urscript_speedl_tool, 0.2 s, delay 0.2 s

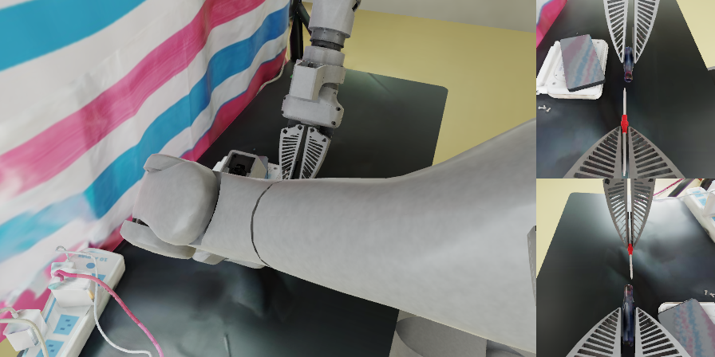R 43 565 657, -22 82 -53, -93 0 38, 15. L -14 574 528, 23 79 57, 93 0 -37, 5. Camera 664, 0 64 77, 100 0 0

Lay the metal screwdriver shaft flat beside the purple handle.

speedl(in_tool([0.086, -0.072, 0.172, 0.00, 0.00, 0.00]), a=5) # right
rq_move(254) # right
speedl(in_tool([-0.054, -0.089, 0.071, 0.00, 0.00, 0.00]), a=5) # left
rq_move(255) # left
